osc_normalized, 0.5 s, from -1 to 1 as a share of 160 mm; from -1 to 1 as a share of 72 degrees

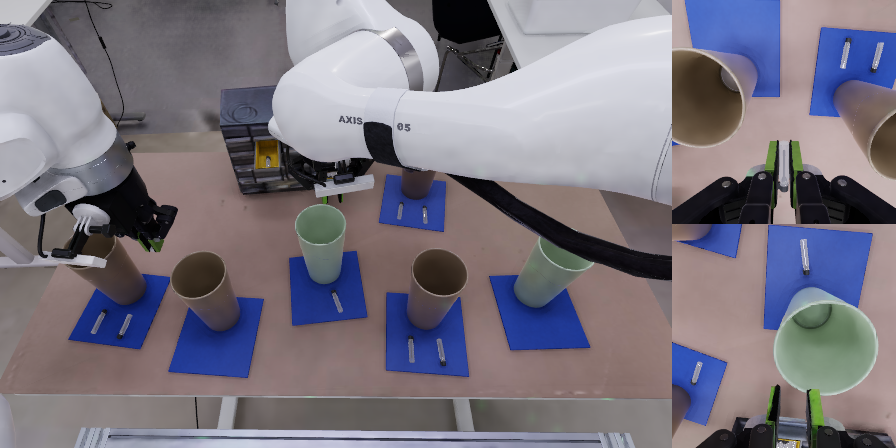R 440 21 210, 1 1 -100, -18 98 1, 23. L 357 311 192, 3 1 -100, 6 100 1, 8. Camera -2 1 717, 60 2 -80, 0 -100 -2

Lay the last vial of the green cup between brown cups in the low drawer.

[-0.631, -0.062, -0.259, 0.003, -0.024, 0.077, 0.46, 0.718, -0.483, 0.063, -0.004, -0.009, 0.112, 1.00]
